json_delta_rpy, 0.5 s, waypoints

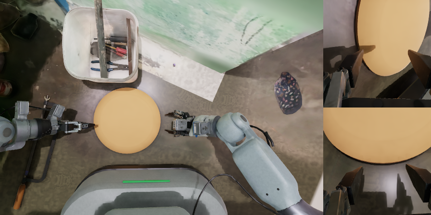R 226 -84 51, 0 64 -77, 100 0 0, 64. L 221 234 82, 1 -70 -71, -1 -72 70, 64. Camera 296 1 879, -1 -8 -100, 1 -100 8

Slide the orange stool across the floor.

{"right": {"position": {"x": 0.0, "y": 0.1, "z": 0.0}, "rotation": {"roll": 0.0, "pitch": 0.0, "yaw": -0.1}, "grip": 0.62}, "left": {"position": {"x": 6.8, "y": -7.0, "z": -1.1}, "rotation": {"roll": -1.3, "pitch": 0.8, "yaw": 0.5}}}
